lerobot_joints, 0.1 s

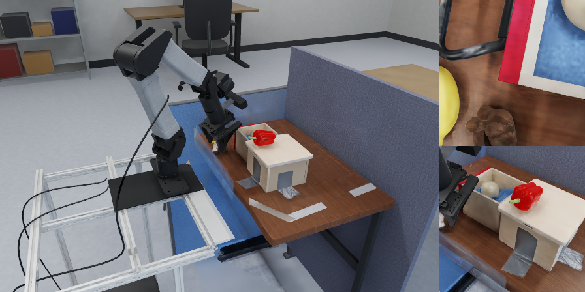R joints 27 71 31 -26 3 16, 193 104 41, 38 14 -92, 20 -98 -6, 68. Camera -180 -842 613, 33 81 -49, 92 -38 0
{"j1.pos": 27.2, "j2.pos": 71.5, "j3.pos": 30.9, "j4.pos": -26.1, "j5.pos": 2.8, "j6.pos": 15.9, "grip.pos": 92}

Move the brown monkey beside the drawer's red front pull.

{"j1.pos": 26.6, "j2.pos": 73.7, "j3.pos": 29.8, "j4.pos": -19.6, "j5.pos": 1.3, "j6.pos": 14.8, "grip.pos": 91}
